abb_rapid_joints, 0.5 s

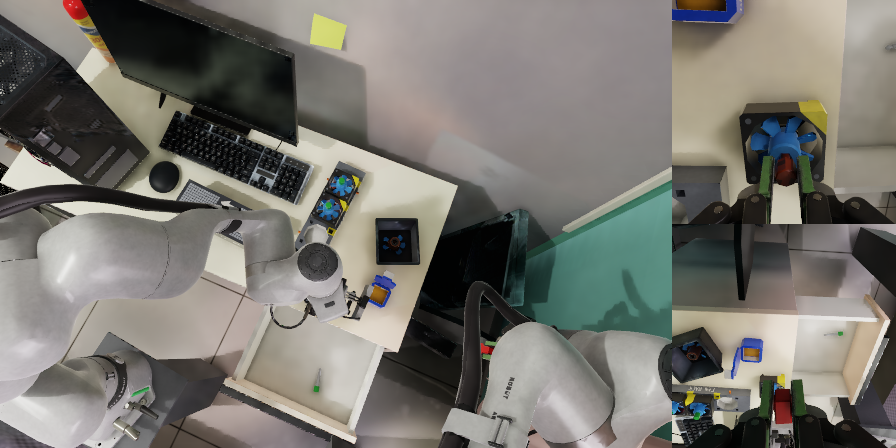R joints -13 -16 -4 -129 13 107 61, 433 -376 325, -4 25 -97, -98 -18 0, 12. L joints 3 22 -40 -130 24 145 31, 410 -28 73, -1 0 -100, -100 -9 1, 16. Camera 294 -122 1147, 26 13 -96, 47 -88 1
T_ROB_R: MoveAbsJ [-12.8,-15.6,-3.6,-129.4,12.9,107.0,61.3], vmax, fine, tool0;
T_ROB_R: g_MoveTo 12.3;
T_ROB_L: MoveAbsJ [2.6,22.4,-39.8,-130.5,24.3,145.4,31.3], vmax, fine, tool0;
T_ROB_L: g_MoveTo 16.0;

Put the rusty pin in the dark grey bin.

T_ROB_R: MoveAbsJ [-12.8,-15.6,-3.6,-129.4,13.0,107.0,61.2], vmax, fine, tool0;
T_ROB_R: g_MoveTo 0.0;
T_ROB_L: MoveAbsJ [6.3,16.0,-44.3,-131.4,18.0,141.6,35.7], vmax, fine, tool0;
T_ROB_L: g_MoveTo 0.1;
